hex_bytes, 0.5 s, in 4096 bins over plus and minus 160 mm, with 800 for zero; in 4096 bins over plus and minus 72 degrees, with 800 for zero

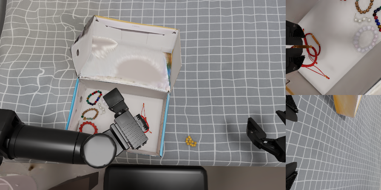R 354 668 77, -18 59 79, 97 -2 24, 82. L -64 754 33, -3 100 6, 83 -1 56, 6. Camera 856, -5 98 20, 100 5 0

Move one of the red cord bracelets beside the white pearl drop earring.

80080080080080080000097A6DD8047FE80292DFFF
